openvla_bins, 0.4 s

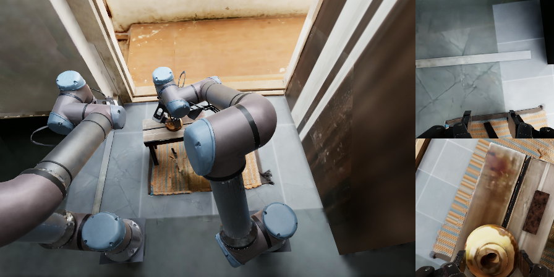R -162 -82 1190, 0 48 88, 47 77 -43, 70. L -435 -33 1065, 0 49 87, 8 -87 48, 52. Camera 1055, 0 -49 -87

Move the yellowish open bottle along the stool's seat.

128 127 127 129 128 129 87 128 128 128 128 128 128 151
